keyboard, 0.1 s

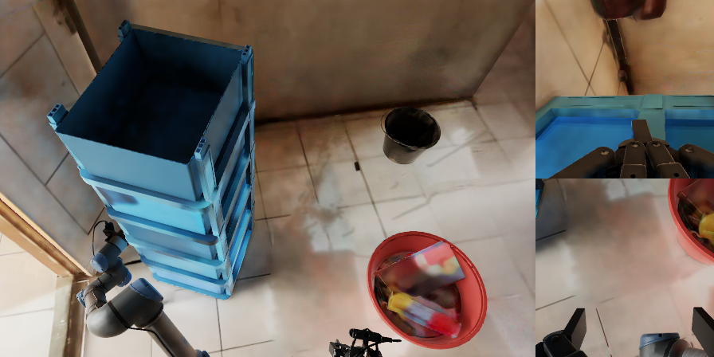R 297 1264 201, 7 88 46, 99 1 -16, 88. L -538 1609 823, 41 23 88, 15 -97 19, 0. Camera 1845, 2 84 54, 100 -3 0

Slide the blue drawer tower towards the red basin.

L> d13 f2 w19 e2 l2
